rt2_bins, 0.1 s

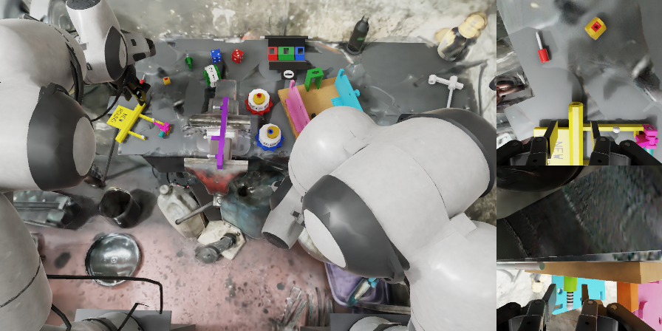R 516 -230 38, 84 -47 -28, 49 87 0, 32. L 645 331 61, 0 -1 -100, -38 -92 1, 41. Camera 72 -2 922, 39 0 -92, 2 -100 1

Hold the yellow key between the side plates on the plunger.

0 128 128 129 128 128 128 164 128 128 128 128 128 128 137
